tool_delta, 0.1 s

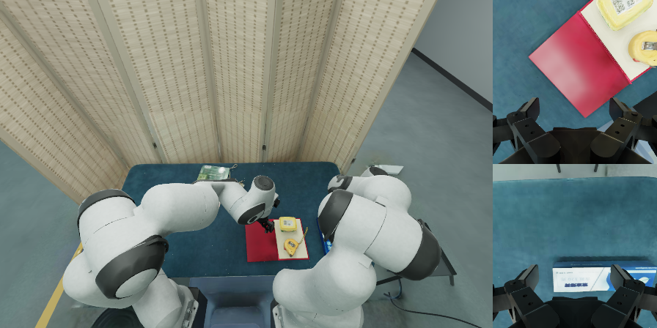R 491 931 480, -1 100 -1, -1 -1 -100, 85. L 57 901 410, -1 100 0, 80 1 -60, 85. Camera 1077, 0 76 65, 100 0 0

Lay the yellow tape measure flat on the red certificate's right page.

R500500500 L498500497499501500501
